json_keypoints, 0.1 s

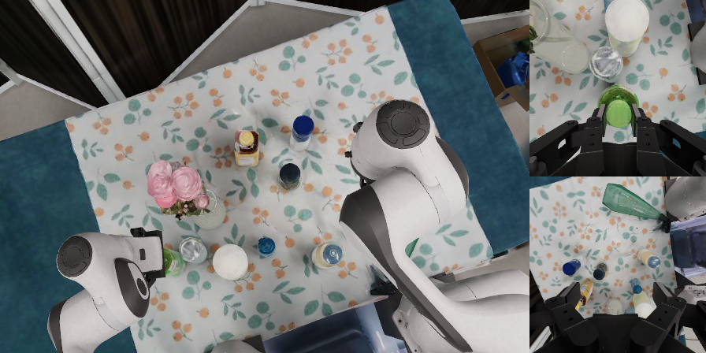R 306 -104 474, 0 0 -100, -98 19 0, 85. L 292 333 213, -5 -24 -97, -98 19 0, 27. Camera 156 137 1591, 17 -6 -98, -30 -95 1
{"right": {"points": [305.9, -104.0, 594.4, 357.7, -114.1, 474.6, 254.9, -93.8, 474.3]}, "left": {"points": [297.2, 361.7, 329.0, 268.7, 337.0, 212.7, 314.7, 328.0, 212.8]}}

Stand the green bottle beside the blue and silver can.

{"right": {"points": [306.0, -103.9, 594.5, 357.7, -113.9, 474.6, 255.0, -93.7, 474.3]}, "left": {"points": [297.8, 367.3, 329.9, 283.1, 344.1, 212.7, 303.0, 340.2, 212.7]}}
